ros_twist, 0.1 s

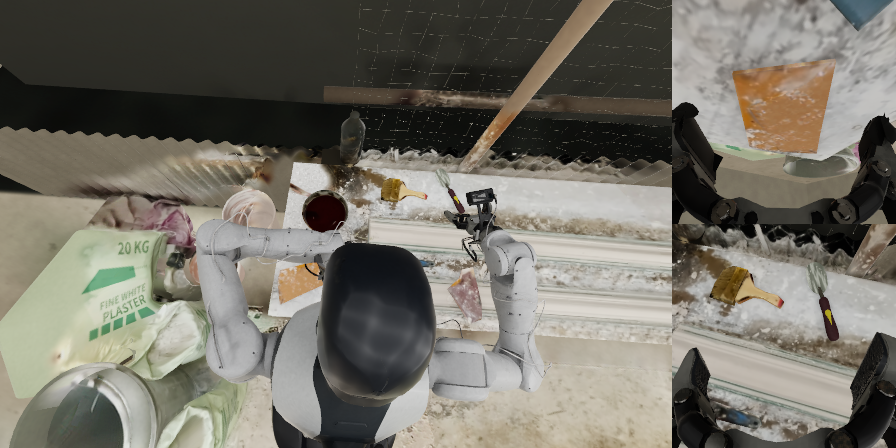R 459 -348 244, 79 22 -57, 27 -96 0, 120. L 260 96 46, -8 15 -99, -91 -42 1, 120. Camera 64 43 1172, 32 1 -95, 7 -100 1

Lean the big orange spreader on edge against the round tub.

right_twist: {linear: {x: 0.000, y: 0.000, z: 0.000}, angular: {x: 0.00, y: 0.00, z: 0.00}}
right_gripper: {position: 0.120}
left_twist: {linear: {x: 0.000, y: 0.000, z: 0.000}, angular: {x: 0.00, y: 0.00, z: 0.00}}
left_gripper: {position: 0.120}
